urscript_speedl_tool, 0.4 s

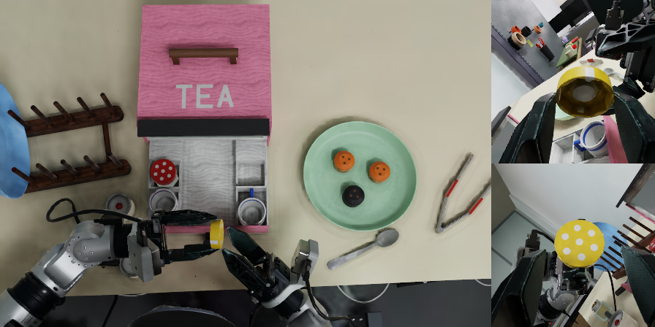R -21 795 104, -67 -39 64, 8 81 58, 57. L -50 785 117, 100 3 7, 4 57 -82, 41. Camera 930, 0 96 27, 100 0 0

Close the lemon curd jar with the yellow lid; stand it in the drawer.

speedl(in_tool([-0.001, -0.001, 0.032, -0.01, 0.01, -0.04]), a=5) # right
rq_move(94) # right
speedl(in_tool([0.000, 0.000, 0.000, 0.00, 0.00, 0.00]), a=5) # left
rq_move(255) # left
